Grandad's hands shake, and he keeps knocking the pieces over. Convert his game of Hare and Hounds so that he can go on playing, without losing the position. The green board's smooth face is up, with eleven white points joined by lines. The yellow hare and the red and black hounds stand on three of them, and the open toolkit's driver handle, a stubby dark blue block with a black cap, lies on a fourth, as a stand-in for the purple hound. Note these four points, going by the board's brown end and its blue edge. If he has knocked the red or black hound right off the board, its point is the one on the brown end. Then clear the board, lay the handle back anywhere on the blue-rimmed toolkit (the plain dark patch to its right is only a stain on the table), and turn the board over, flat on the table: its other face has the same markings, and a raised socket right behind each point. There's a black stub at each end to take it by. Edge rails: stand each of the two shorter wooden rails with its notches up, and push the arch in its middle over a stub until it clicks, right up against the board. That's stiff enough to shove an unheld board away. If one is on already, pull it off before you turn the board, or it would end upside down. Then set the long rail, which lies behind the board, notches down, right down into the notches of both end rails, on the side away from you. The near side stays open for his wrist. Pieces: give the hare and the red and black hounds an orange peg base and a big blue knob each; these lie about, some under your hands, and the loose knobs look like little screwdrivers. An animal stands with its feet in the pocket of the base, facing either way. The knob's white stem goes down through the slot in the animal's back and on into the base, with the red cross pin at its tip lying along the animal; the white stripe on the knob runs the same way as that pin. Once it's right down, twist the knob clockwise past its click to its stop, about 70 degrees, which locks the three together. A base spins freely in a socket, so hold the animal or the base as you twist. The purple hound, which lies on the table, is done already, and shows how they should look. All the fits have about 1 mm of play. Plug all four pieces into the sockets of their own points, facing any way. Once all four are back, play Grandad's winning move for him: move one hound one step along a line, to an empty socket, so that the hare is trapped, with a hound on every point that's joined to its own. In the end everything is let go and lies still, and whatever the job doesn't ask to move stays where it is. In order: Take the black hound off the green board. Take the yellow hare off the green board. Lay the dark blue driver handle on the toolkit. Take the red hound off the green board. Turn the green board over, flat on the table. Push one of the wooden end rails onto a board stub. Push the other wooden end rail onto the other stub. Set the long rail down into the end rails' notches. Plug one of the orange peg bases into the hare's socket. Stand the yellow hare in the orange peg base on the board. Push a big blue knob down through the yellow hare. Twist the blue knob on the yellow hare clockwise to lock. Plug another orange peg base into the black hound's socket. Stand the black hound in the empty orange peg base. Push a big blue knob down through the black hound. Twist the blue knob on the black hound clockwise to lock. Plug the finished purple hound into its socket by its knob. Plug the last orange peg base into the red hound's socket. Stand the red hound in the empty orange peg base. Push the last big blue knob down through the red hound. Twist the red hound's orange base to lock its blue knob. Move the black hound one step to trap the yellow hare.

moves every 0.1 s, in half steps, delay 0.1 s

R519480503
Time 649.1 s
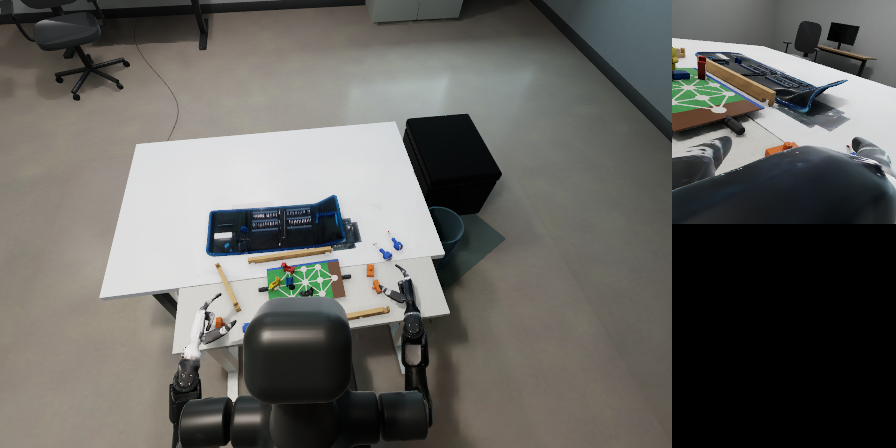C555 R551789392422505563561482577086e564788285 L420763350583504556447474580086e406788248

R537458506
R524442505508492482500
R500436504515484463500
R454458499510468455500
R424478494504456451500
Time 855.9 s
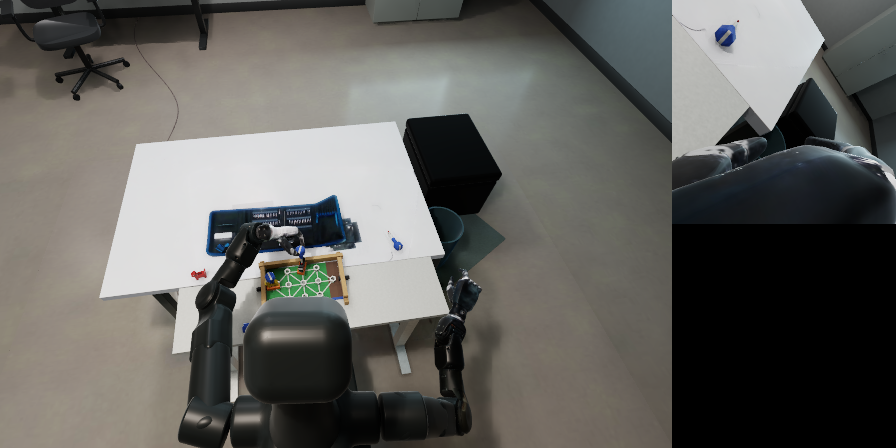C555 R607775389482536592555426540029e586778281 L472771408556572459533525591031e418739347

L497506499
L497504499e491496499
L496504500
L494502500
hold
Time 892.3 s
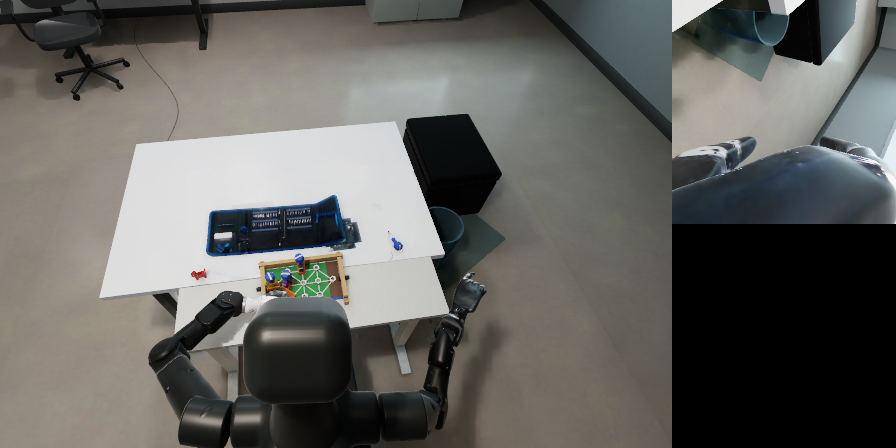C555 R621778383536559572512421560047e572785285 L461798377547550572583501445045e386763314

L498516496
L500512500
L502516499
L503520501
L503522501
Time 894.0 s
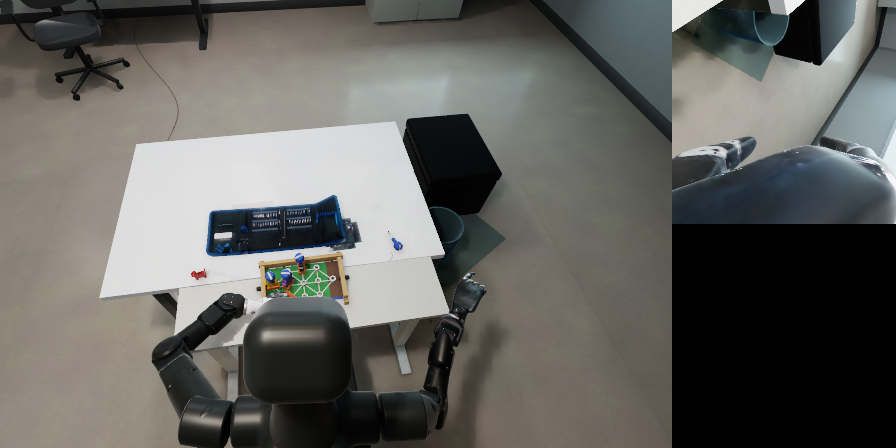C555 R621778383536559572512421560048e572785285 L461803378547551572583501445054e387763315

hold
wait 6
L489480485
L480460472
L447440461508490499500
L423430460517478499500
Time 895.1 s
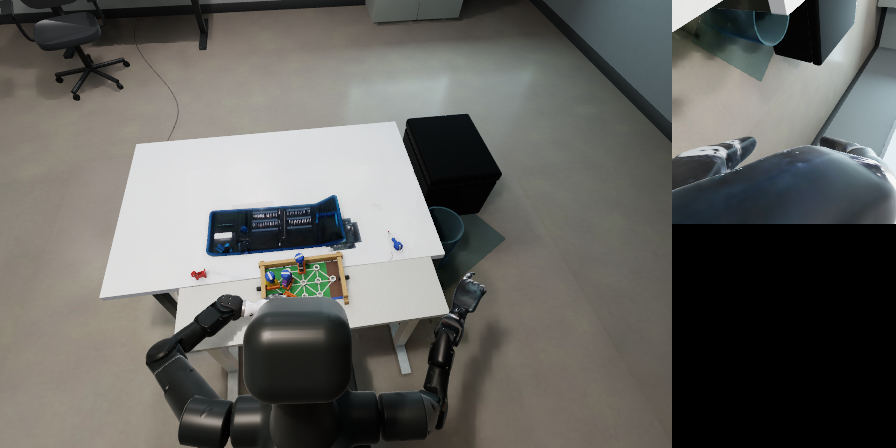C555 R621778383536559572512421560048e572785285 L460798374547550573584502445059e383762311

L406448472518460501500
L405464485516446502500
L404478498511438500500
L405484505507438497500
L403490516504438494500
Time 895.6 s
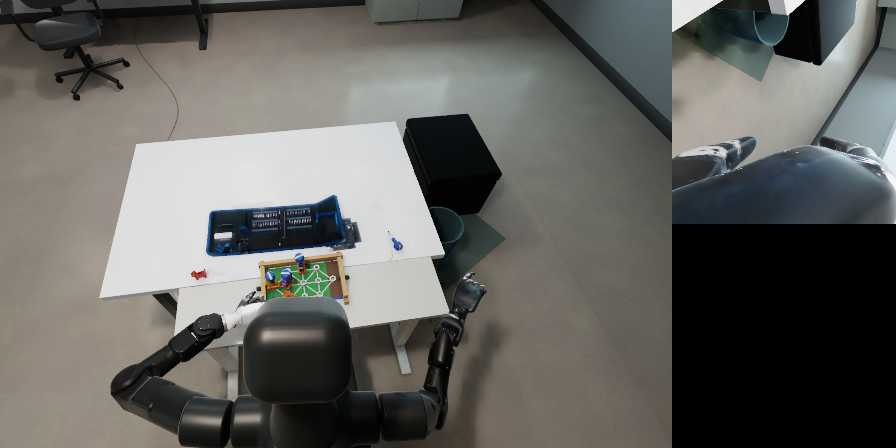C555 R621778383536559572512421560048e572785285 L438786373510538592599508486059e370758293

L406492523503438492500
L411496530504438490500
L419498533505440485500
L426502537503440481500
L428504540505438481500
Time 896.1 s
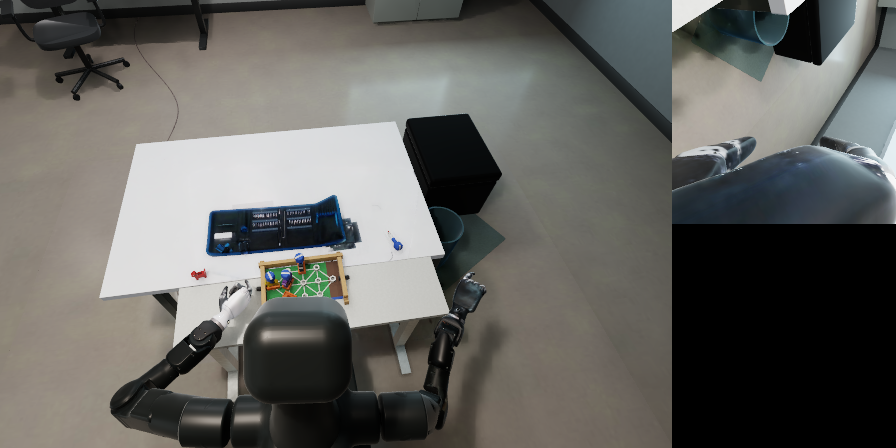C555 R621778383536559572512421560048e572785285 L414784381462534586592501540059e372763285

L432506545504440479500
L437508547504440479500
L443506550502440480500
L449506549502440478500
L464502543498442475500
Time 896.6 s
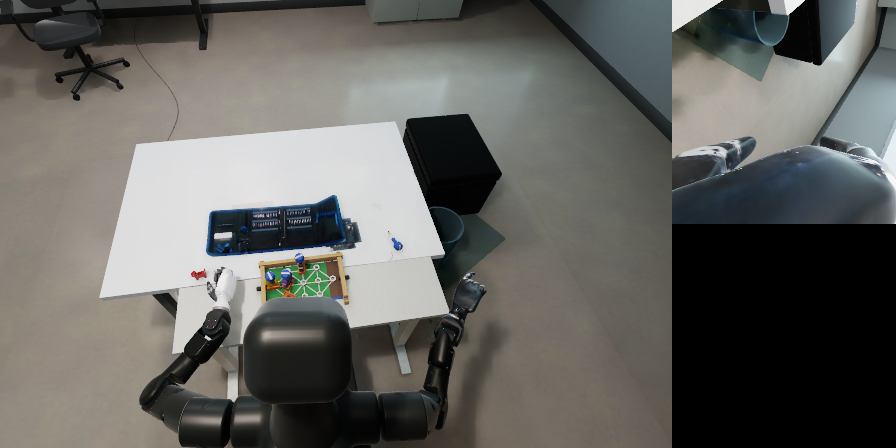C555 R621778383536559572512421560048e572785285 L395787390427541555556489582059e384774292

L477500538496442474500
L487500536492446471500
L490502534492446469500
L490500532492446469500
L493500535491448467500
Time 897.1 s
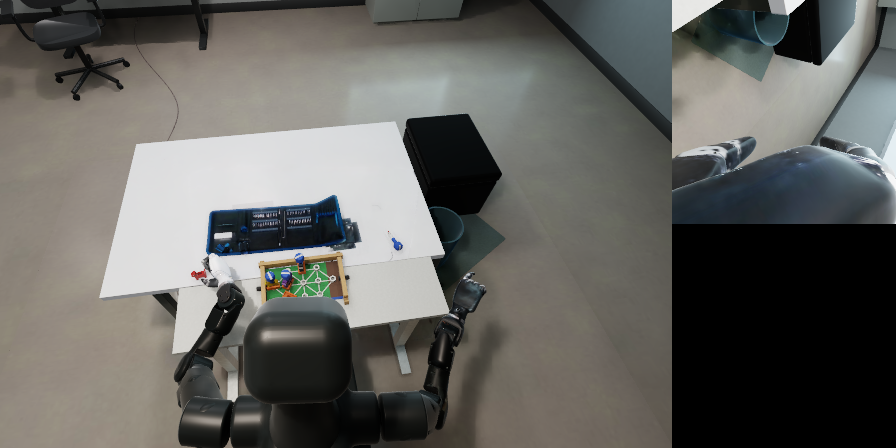C555 R621778383536559572512421560048e572785285 L386790396420560509504490599059e401777310

L487506536491450463500
L480510536492450460500
L480522525496470476500e545464557
L485528517500490489500e529490523
L498528505
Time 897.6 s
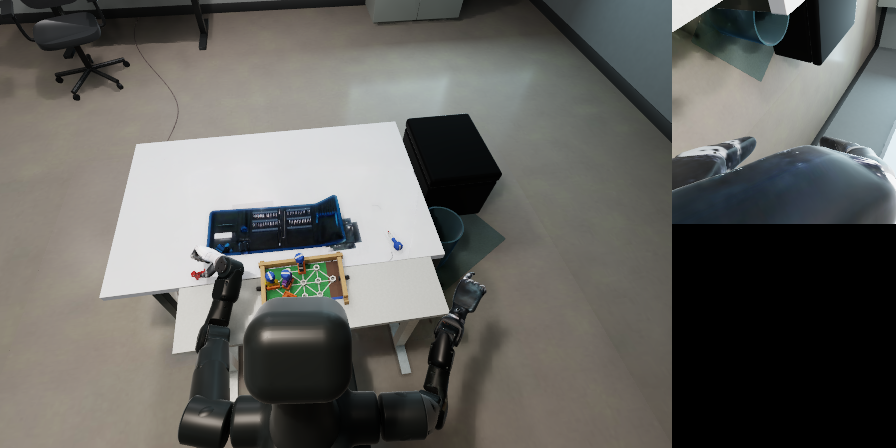C555 R621778383536559572512421560048e572785285 L379794401440577478467501594059e413769328

L502516499
hold
L502498506
L502498506
L502498504
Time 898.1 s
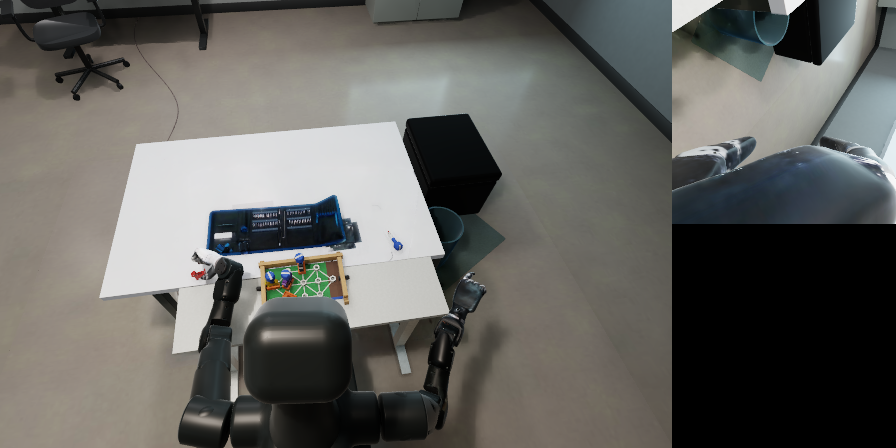C555 R621778383536559572512421560048e572785285 L379798401441577477467503594059e415769328

hold
hold
hold
L496508500508500503478
L493514499516500507478
L490528491518500506489
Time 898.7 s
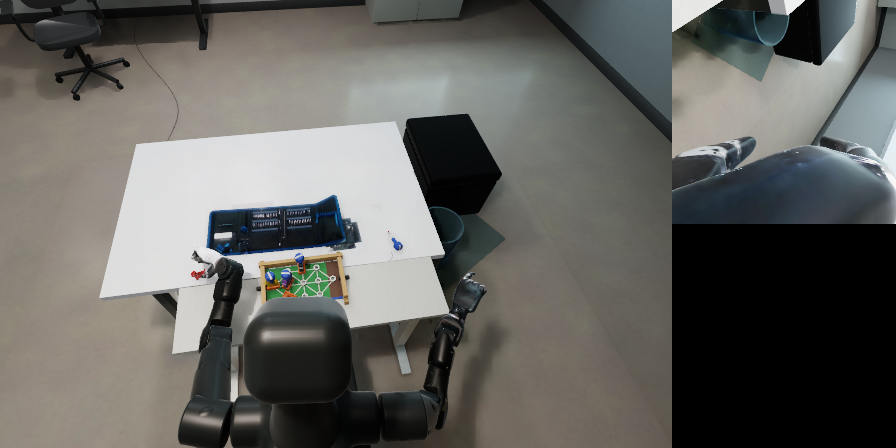C555 R621778383536559572512421560048e572785285 L379797402440577481467497594047e415770327

L490534487518500508500
L490534487518500508500e519534468
L491534489516500507500e525532472
L497534486512498502500
L497526488509498501500
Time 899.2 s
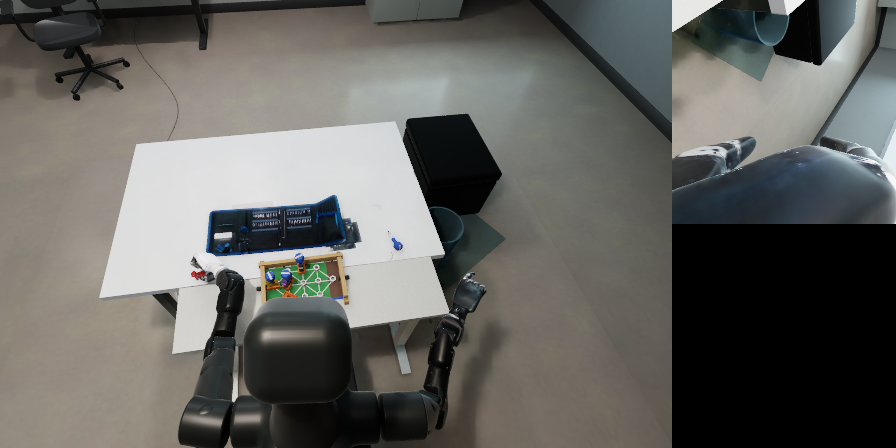C555 R621778383536559572512421560048e572785285 L376802402434575495469478592041e418776321

L497516493507500501500
L496512495e523512493
L498510496e523508497
L507514495
L504506498
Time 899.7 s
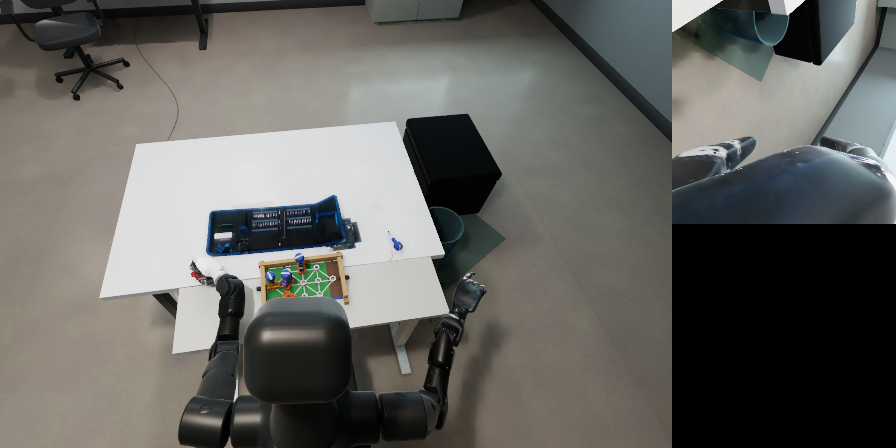C555 R621778383536559572512421560048e572785285 L375804400434575498468473591041e421779319

hold
L500502500500500500469
L500502500500500500469
L499502498500500500489
hold
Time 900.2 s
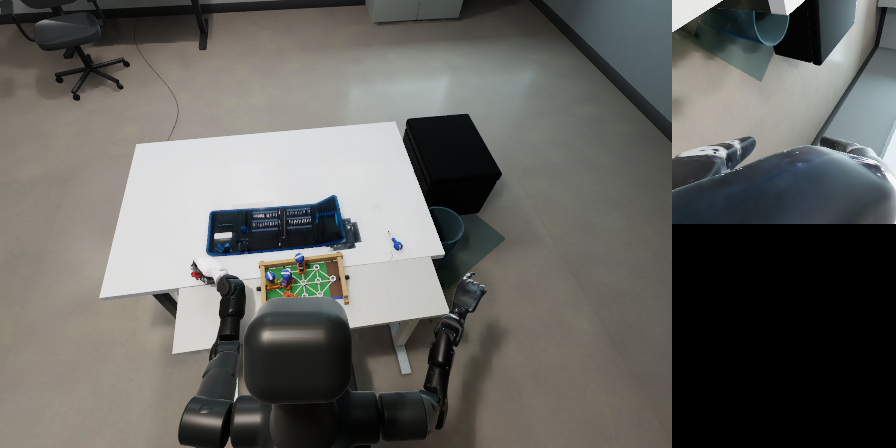C555 R621778383536559572512421560048e572785285 L376805401434575498468474591015e421779319

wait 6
L502474499
L502446499
L533424480522506502500
L564414461543512504500
L595446442537520500500
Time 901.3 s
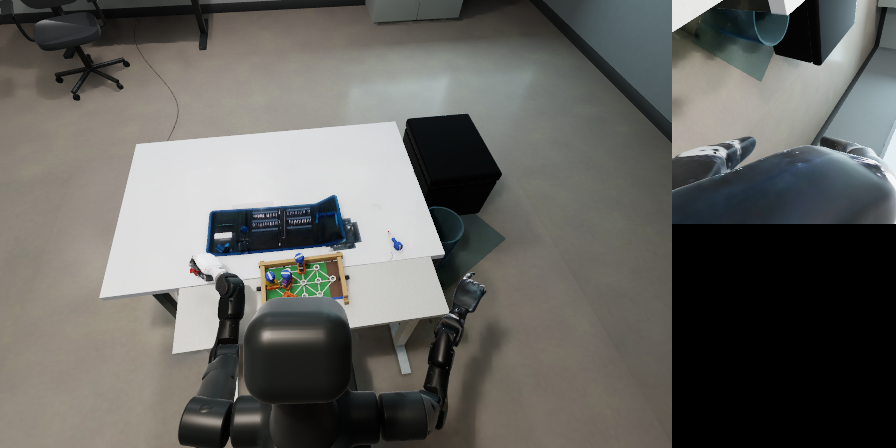C555 R621778383536559572512421560048e572785285 L379793399433574508471464589015e422782315

L610478436526524494500e559556402
L616484440516526491500e565544415
L622482445511528489500
L623484452507528491500
L623486456504528490500
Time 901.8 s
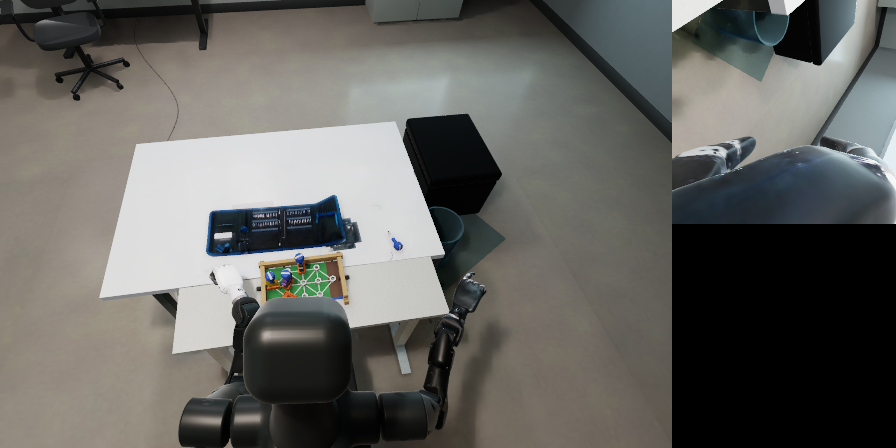C555 R621778383536559572512421560048e572785285 L406784387441572536488448585014e433792296

L625492462498528490500
L627494467496528491500
L629496473494530492500
L631500477491530495500e517500489
L628508484484530504500e506498508
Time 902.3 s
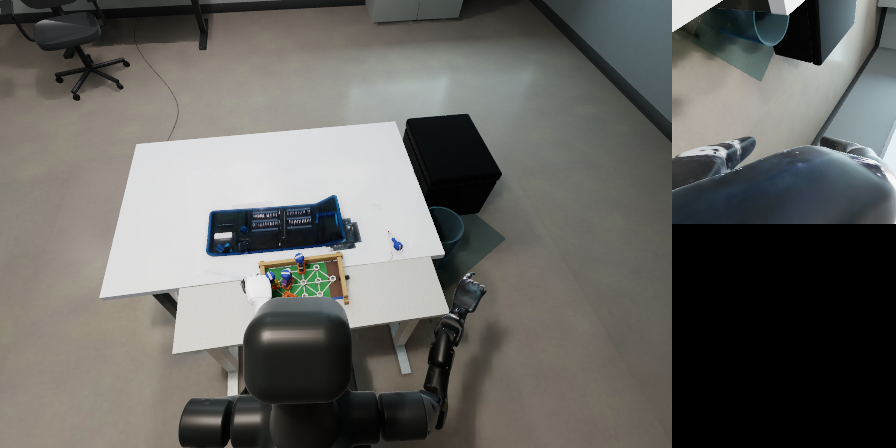C555 R621778383536559572512421560048e572785285 L436782378457577547506450587014e444794287

L623512493479534517500
L604524505473530535500
L587534512471524546500
L552542511482514529500e489492537
L523546508496506510500e475498517
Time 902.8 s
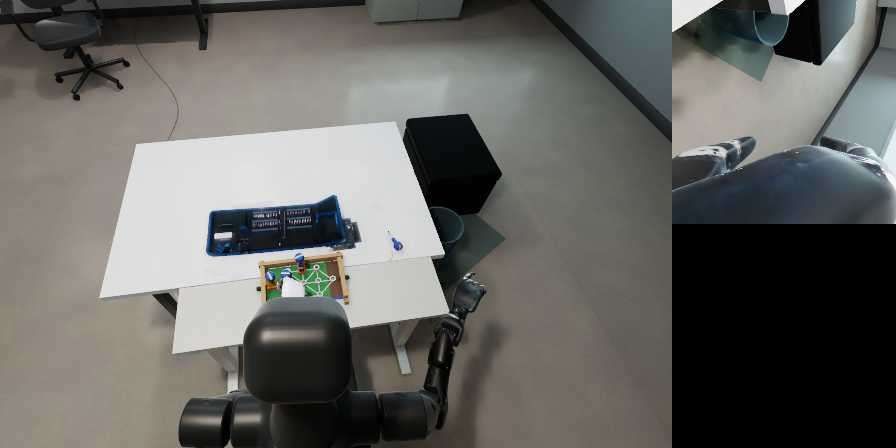C555 R621778383536559572512421560048e572785285 L461790377450576541534475590014e447793291

L499530507
L494512502
hold
L501496502
L499496503
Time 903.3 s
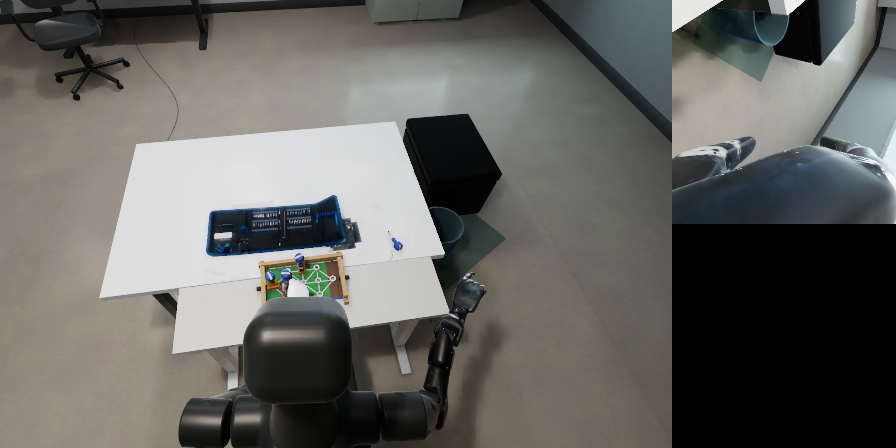C555 R621778383536559572512421560048e572785285 L462795378448575540536477590014e444793293

L501496502
hold
L499504498
L496510495
L497508497
L497512499
L501514502
L500518500
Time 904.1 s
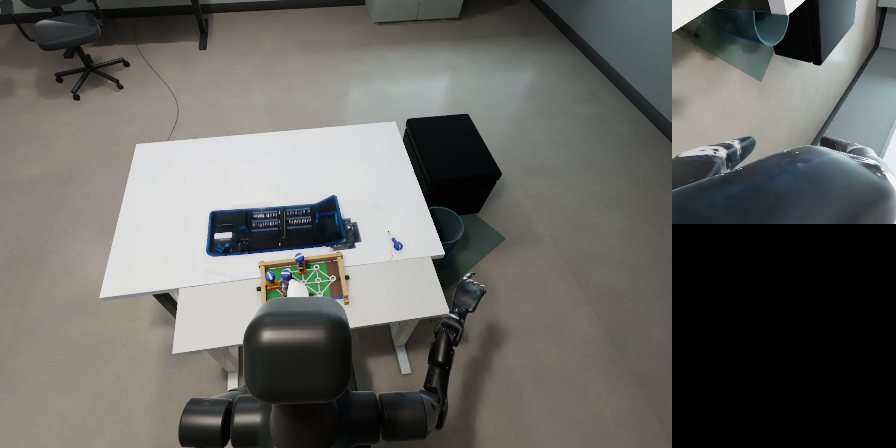C555 R621778383536559572512421560048e572785285 L462796378448575541536476590014e443793292

L500512500e489500505
L499508498e488500507
L497506499
L499506498
L499506498
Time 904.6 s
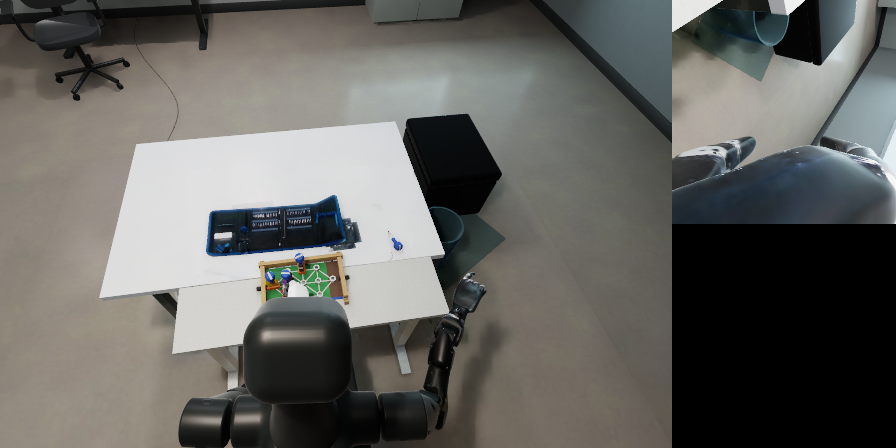C555 R621778383536559572512421560048e572785285 L462797378448574542537475590014e442793292

L499506498
L499504498
hold
hold
hold
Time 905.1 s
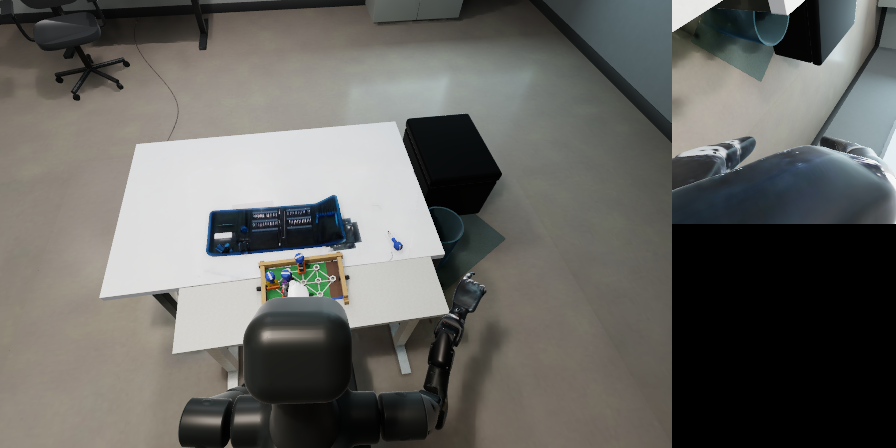C555 R621778383536559572512421560048e572785285 L462797378448575542537476590014e441793292

L500500500499508498500
L500498500499518498500
L498498501500532500500
L497498499501542502500
L495500498503546503500
L495500498503548503500
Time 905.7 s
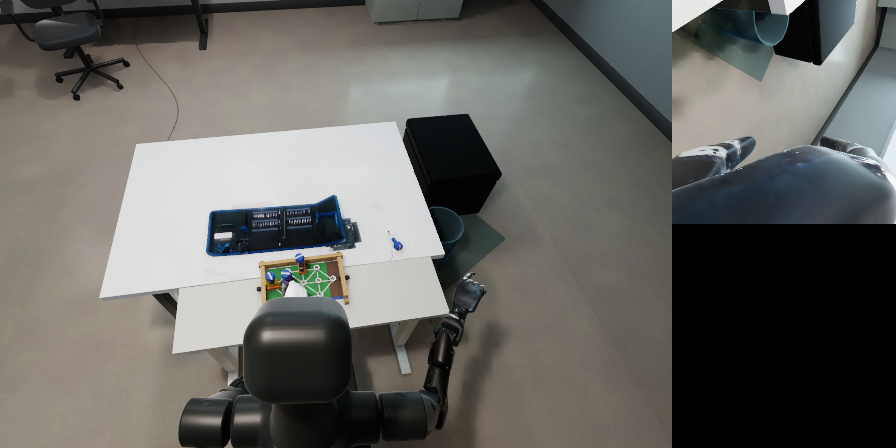C555 R621778383536559572512421560048e572785285 L462797378460576551556476579014e430793293

L493500499502548504500e387472520
L494498500502546504500e385460530
L493498503502546504500
L493498503502546504500
L493498503502548506500
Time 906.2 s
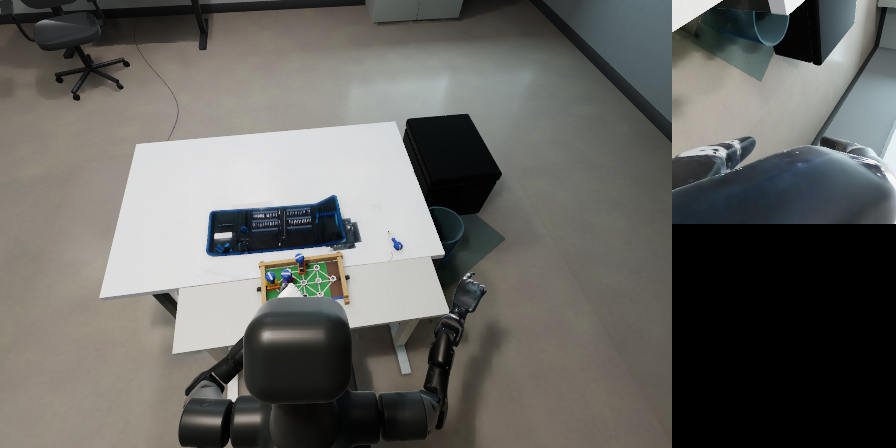C555 R621778383536559572512421560048e572785285 L463797378484576563582475551014e406786297

L493498503504546505500e411430541
L493500503503546503500e416422548
L492500501502548506500
L493498505502548506500
L493498505502546504500
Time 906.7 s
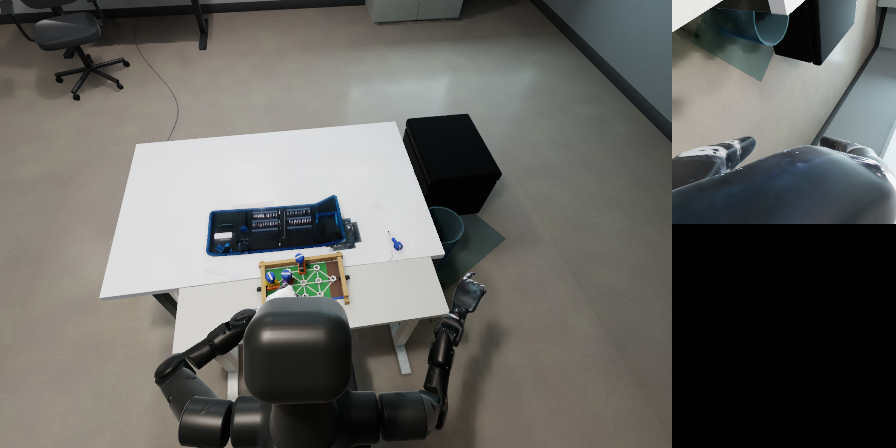C555 R621778383536559572512421560048e572785285 L463797378511575566596474513014e388771305

L495498504501536502500e470434549
L496498506501526502500e476438547
L497498503502516506500
L498496505502506504500
hold
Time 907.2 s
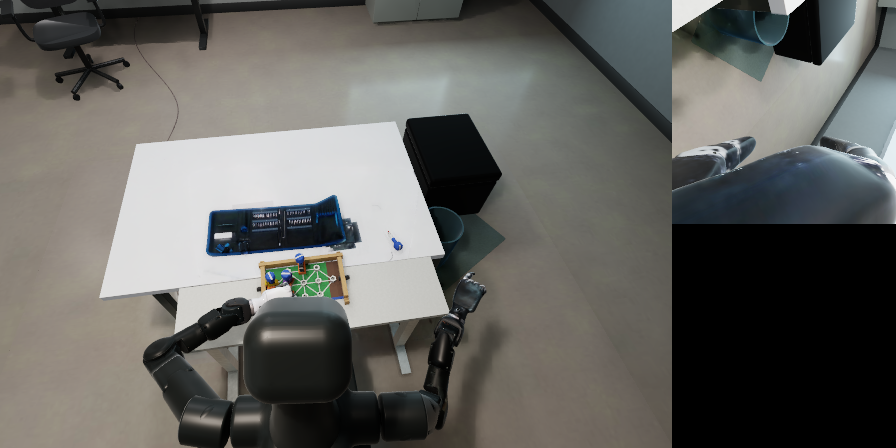C555 R621778383536559572512421560048e572785285 L462797378525575562597476491014e383760313

hold
L499500498500502500524
L499500498500502500524
L501500497502502499514
L504498498502502499505
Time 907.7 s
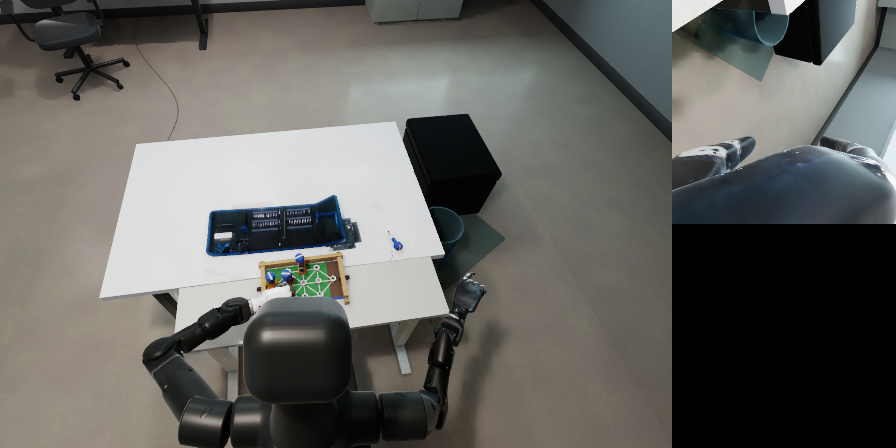C555 R621778383536559572512421560048e572785285 L462797378525575561597476491028e383760313

hold
hold
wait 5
R481506517492494497530 L495478489
R462512533484488492530 L491456478
R429518559473478481517 L472428479508496499500
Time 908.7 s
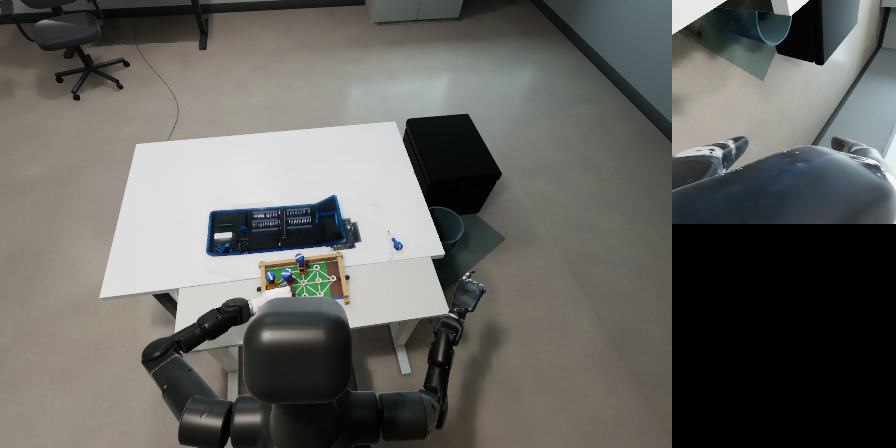C555 R619779384536561570510423562067e572785286 L462795376526575561596475489030e381759313

R413518572466472475505 L453408487519494499500e441436479
R402520583466472475500e499486556 L431408507526478496500e442444465
R405516584468474474500e491484568 L415420524528464495500
R399516587470478474500 L405442537520452492500
R398516587471478471500 L400462541511448491500
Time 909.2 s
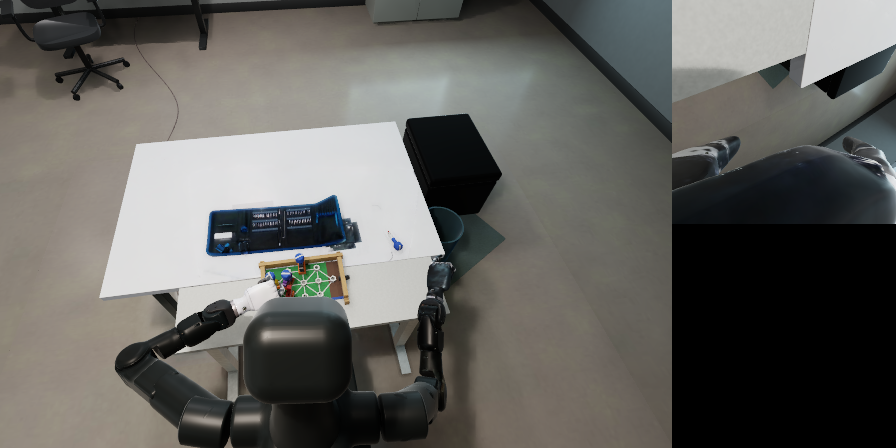C555 R599786401538572558481445581075e572782297 L450774378517560578596472500030e371750306

R394518589469480467500 L397482549504446488500
R396518588468482464500 L398494553502444484500
R403514581465484458500 L404512550496442480500e520554475
R414510574465488452500 L413524546492444475500e535570479
R434506560465492447500 L434532534490448465500
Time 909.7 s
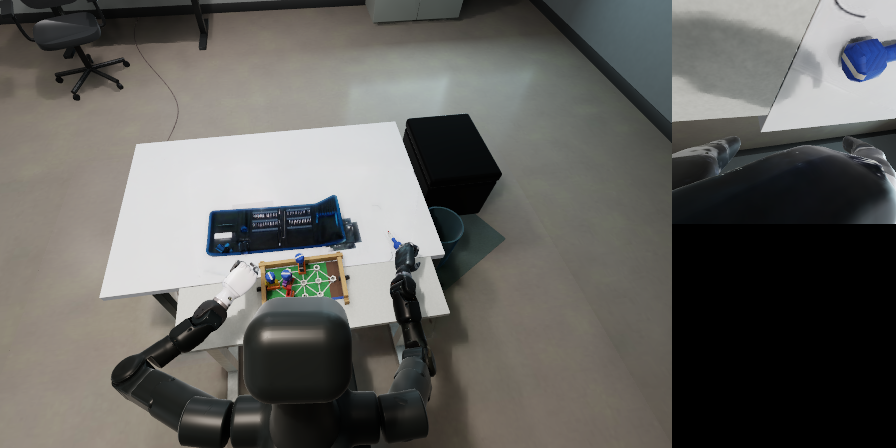C555 R577793419555572541457483588075e565775316 L425770391486557581582460542030e371755299

R442506548467492446500 L450536525490450461500
R458512535478496462500 L470534517493464466500e554570489
R469520524486498477500e469472541 L483530511493478473500e552564485
R484514513494500490500e486482523 L490524502496488484500
R494504507 L493516499497494493500
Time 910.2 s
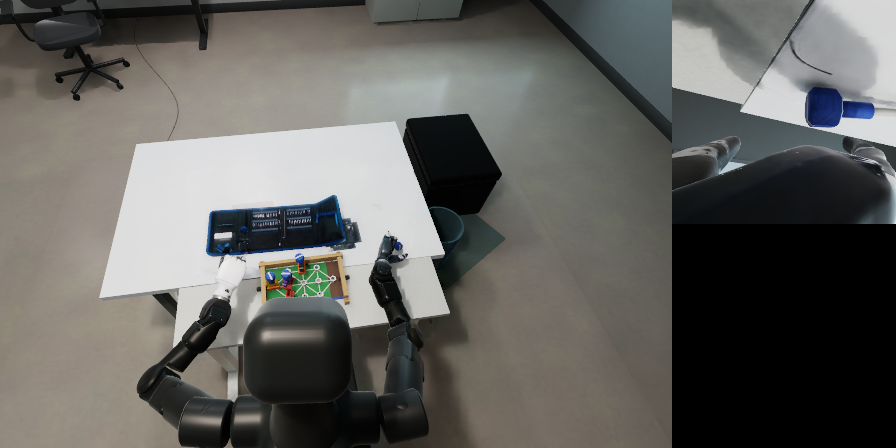C555 R567797427576557530453517586075e557768330 L416775397478565573553446565030e381769297

R499496503 L497508499
hold
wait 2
R502516499
R502528499
R497538499
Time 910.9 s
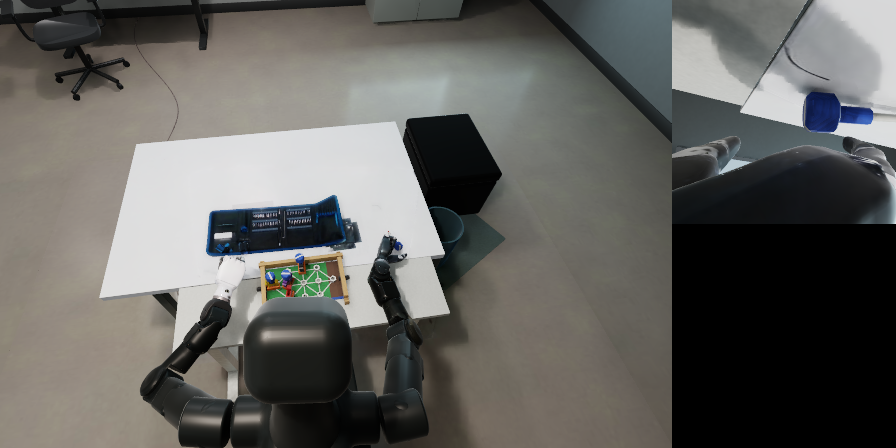C555 R568799427577557529454517587075e556767331 L415776396478566572551445566030e382771296

R494538500
R506522489
R521508478
R534502471
R547510461
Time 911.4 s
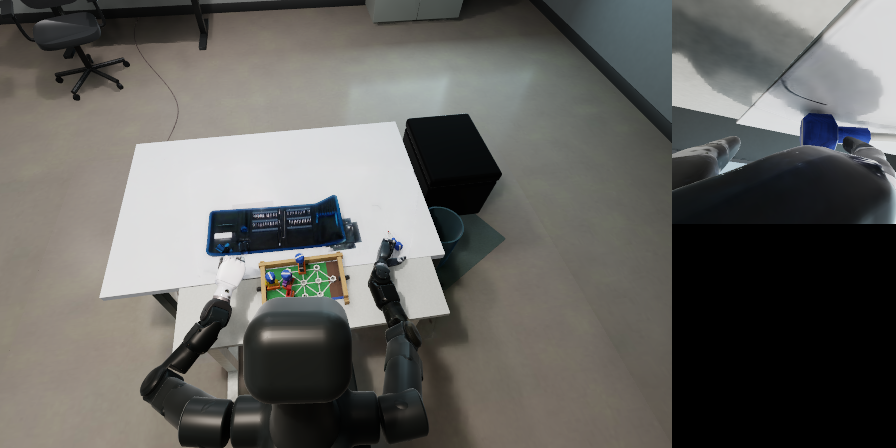C555 R568802426576557532452515587075e556768330 L415776396478566572551445566030e382771296

R548512459
R544508460
R529490475
R511470491
R499454503
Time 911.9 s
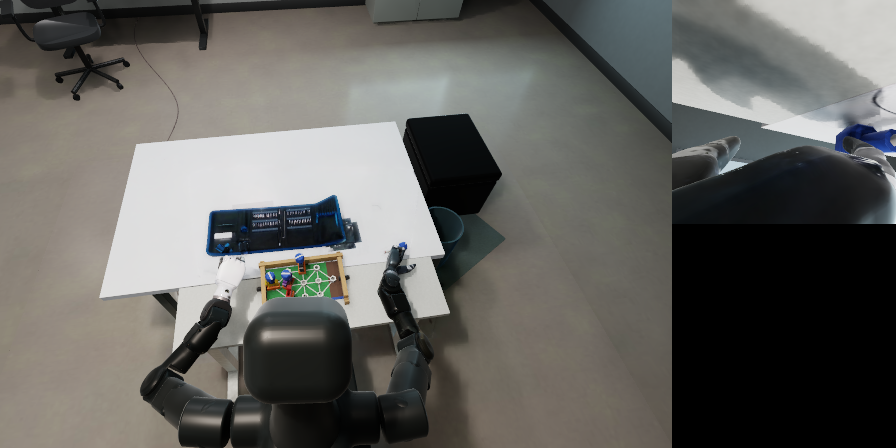C555 R576803419577557530453518587075e564771323 L415776396478566572551445566030e382771296

R495446509
R499464507e519484509
R500484504e514488507
R505492502
R504496500
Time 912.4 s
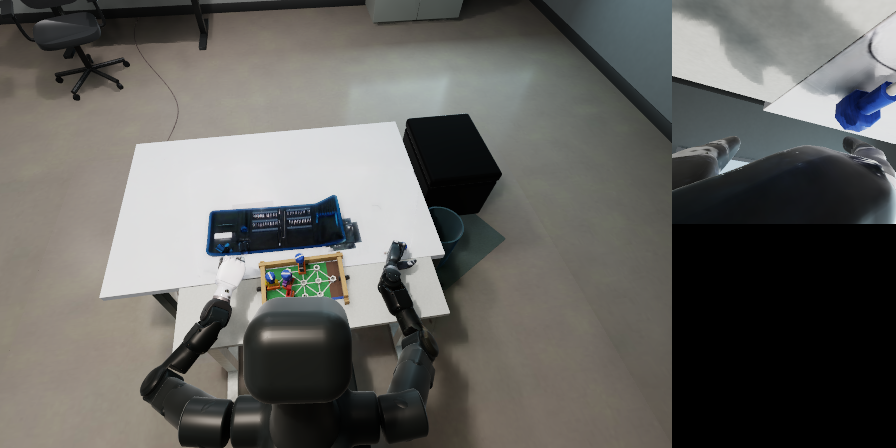C555 R575795420576557530453518587075e567769324 L415776396478566572551445566030e382771296

hold
hold
hold
hold
R479498511506490510460
R456496520511482521460
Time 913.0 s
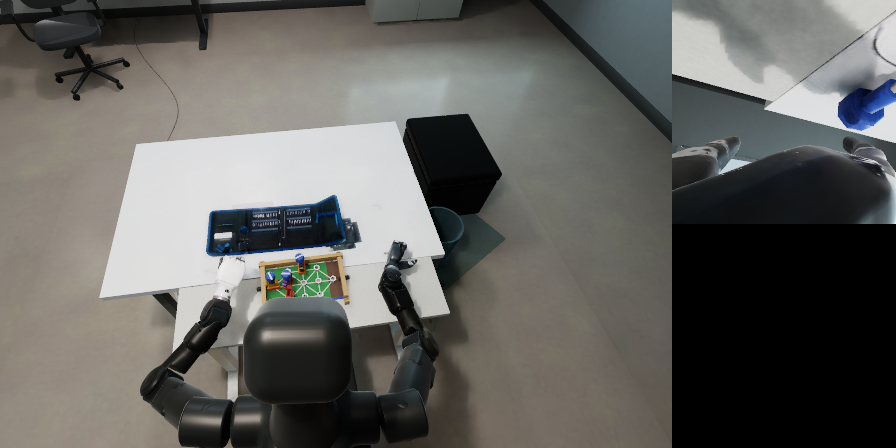C555 R575795420576558531452517586067e567769324 L415776396478566572551445566030e382771296

R442498528509482522481
R447502528504488520500
R448506526502490516500
R454498525503492514500
R465500519503494512500e489490515
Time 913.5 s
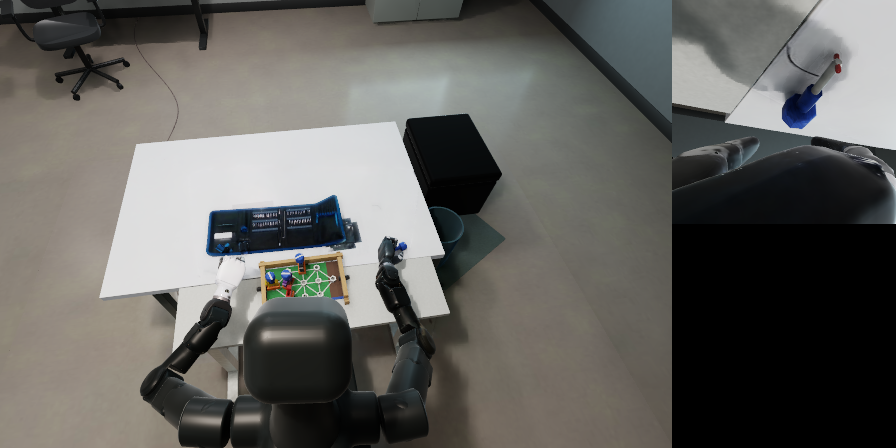C555 R564795426562566541442504581038e565769326 L415776396478566572551445566030e382771296

R477500512501496508500e496490512
R491504510
R504510509498500501500
R506516508
R501514508497500499500
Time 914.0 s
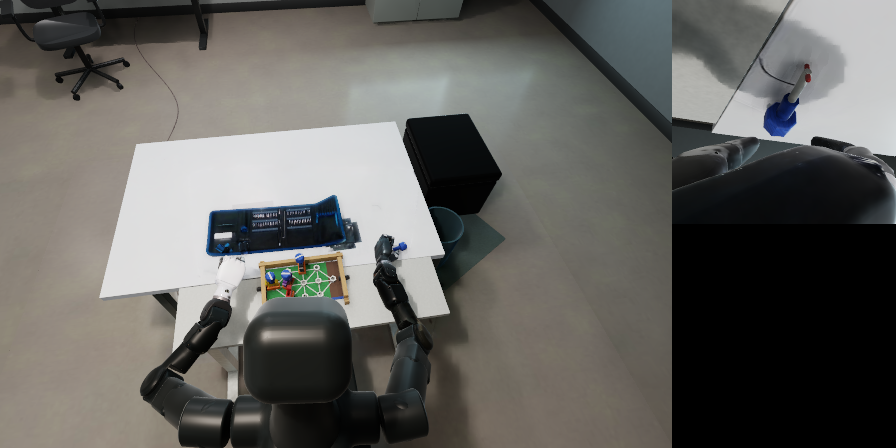C555 R561797428559570542441502581038e563767328 L415776396478566572551445566030e382771296

R499512507
R497512508500500500500
R499510507500500500500
R497506503
R494500502
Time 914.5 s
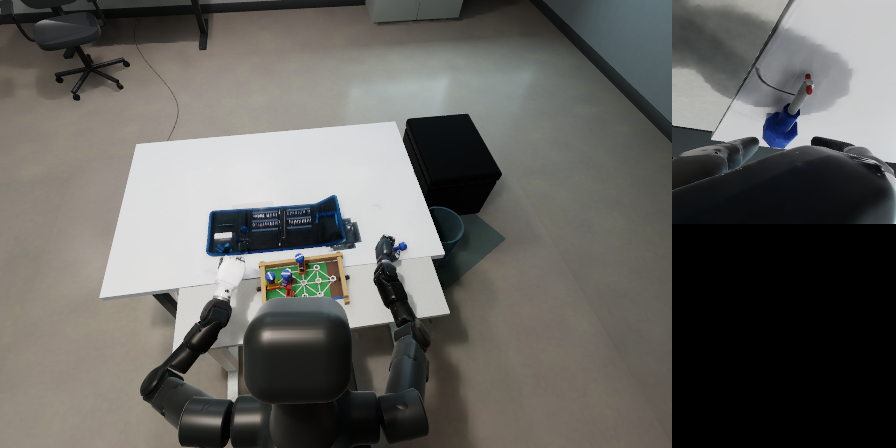C555 R563800429559570540442503581038e561766330 L415776396478566572551445566030e382771296

R494500502
R494500502
R496500502
hold
hold
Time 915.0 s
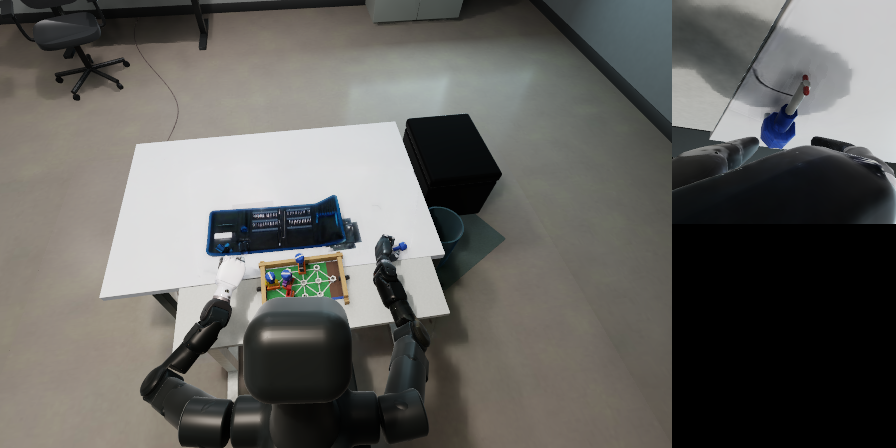C555 R562800430559570540442503581038e561766330 L415776396478566572551445566030e382771296

hold
R506514504
R513528510
R517534510
R515532511
R510520509
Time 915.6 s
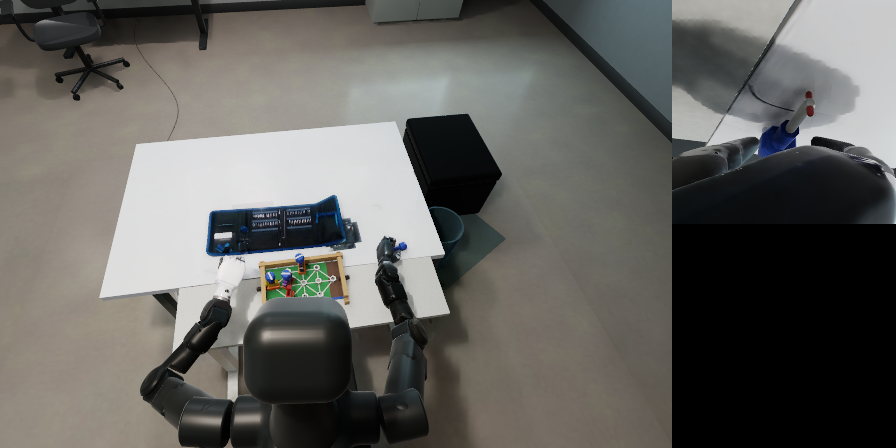C555 R565805431559570541441503581038e559766331 L415776396478566572551445566030e382771296

R505514507
R500504506
hold
hold
hold
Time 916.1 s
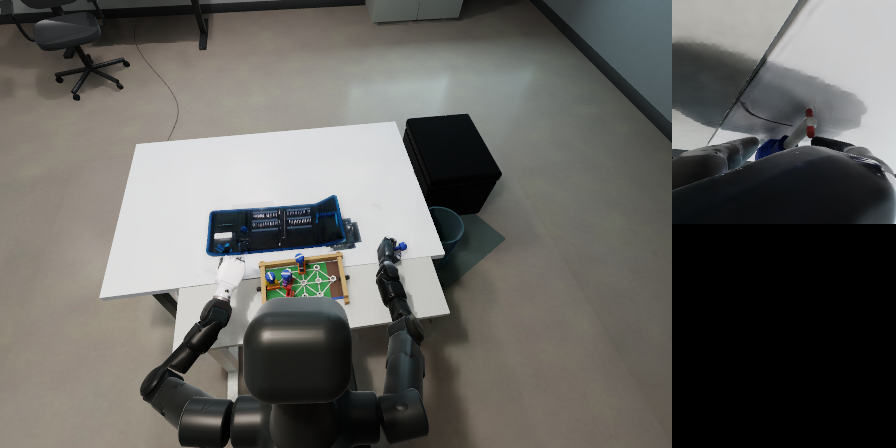C555 R565808432559570540441503581038e557764333 L415776396478566572551445566030e382771296

R500500500500502500469
R500500500500502500469
R500500500498500501489
hold
hold
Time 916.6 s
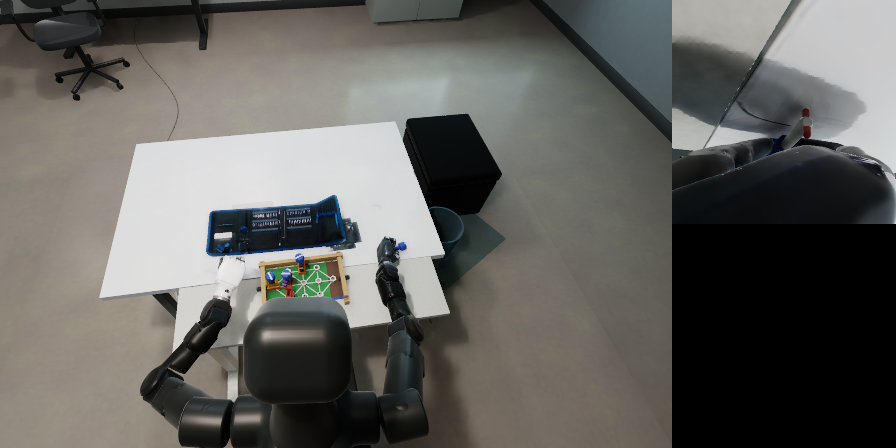C555 R565808432559570540441503581012e556764334 L415776396478566572551445566030e382771296

hold
hold
hold
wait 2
R497474497503500501500 L513494499493500488524
R491446495 L526488500488500475524
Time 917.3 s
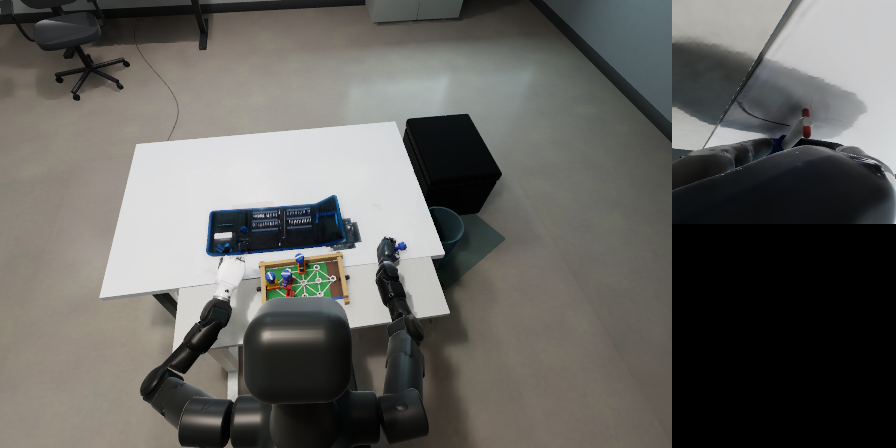C555 R565807432559570540441504581012e557765333 L415777396478568570550446567035e383772297

R472432485517488525500 L538478502483502457513e532520515
R457434474526480548500 L541470505479504444505e539522521
R459452458524476557500 L548466506474508437500
R458462455517476558500 L552462507473512440500
R443450450511474558500 L556454510475514443500
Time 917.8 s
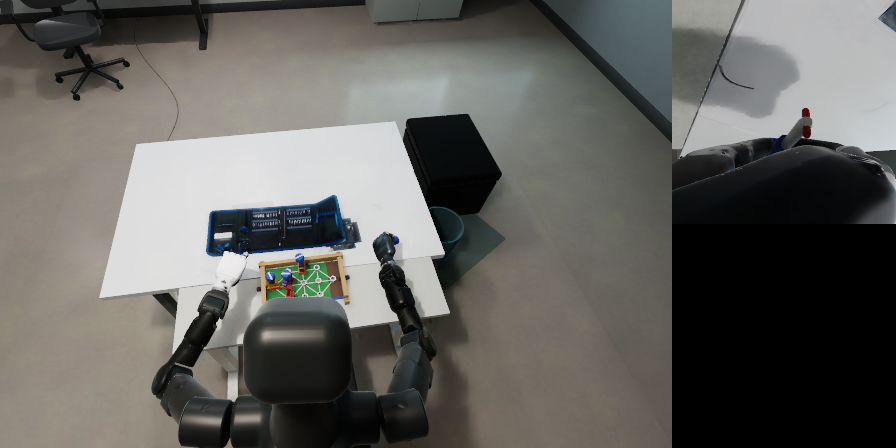C555 R554791429527578557435471570012e566769324 L425774395515584553529445579051e389774301

R425440444506472558500 L557454511473514444500e537500548
R414430442504470557500 L557458511471516445500e542500550
R412432443499468556500e525504477 L558458511472518442500
R412432443494468554500e525496488 L554460510471518445500
R417434445493470551500 L551462509469518446500
